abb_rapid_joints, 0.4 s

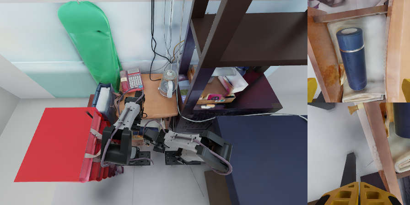R joints 63 69 24 -41 3 -9, 77 -15 354, 7 3 -100, 95 -32 6, 0. L joints -10 80 50 -61 -5 -93, 217 129 431, 1 10 -99, 99 -12 0, 93. Camera -95 24 1236, 48 0 -88, -1 -100 0
T_ROB_R: MoveAbsJ [63.0,69.5,23.7,-41.2,3.2,-8.7], vmax, fine, tool0;
T_ROB_R: g_MoveTo 0.0;
T_ROB_L: MoveAbsJ [-9.9,80.0,50.4,-60.7,-5.3,-92.9], vmax, fine, tool0;
T_ROB_L: g_MoveTo 93.0;

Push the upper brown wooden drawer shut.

T_ROB_R: MoveAbsJ [66.1,89.8,18.6,-15.9,9.3,-18.9], vmax, fine, tool0;
T_ROB_R: g_MoveTo 0.5;
T_ROB_L: MoveAbsJ [-4.7,79.0,56.4,-62.5,-11.2,-71.0], vmax, fine, tool0;
T_ROB_L: g_MoveTo 94.0;
